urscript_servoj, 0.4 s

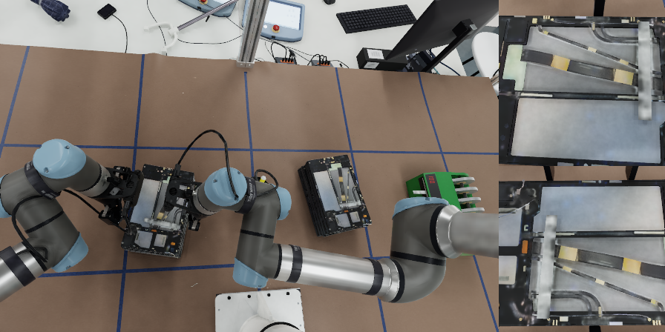R joints 18 -26 71 -78 101 1, 350 205 109, 6 24 -97, 98 -19 1, 0. L joints -43 -91 -107 -124 -128 35, 382 375 100, -5 -25 -97, -98 19 0, 88. Camera 149 195 980, 36 -18 -92, -7 -98 17
servoj([0.3131, -0.4498, 1.2472, -1.3534, 1.7686, 0.0192]) # right
rq_move(255) # right
servoj([-0.7560, -1.5889, -1.8678, -2.1697, -2.2312, 0.6084]) # left
rq_move(0) # left

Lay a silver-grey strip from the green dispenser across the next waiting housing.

servoj([0.3140, -0.4798, 1.3093, -1.3811, 1.7719, 0.0182]) # right
servoj([-0.7817, -1.5712, -1.8768, -2.1656, -2.2530, 0.6282]) # left
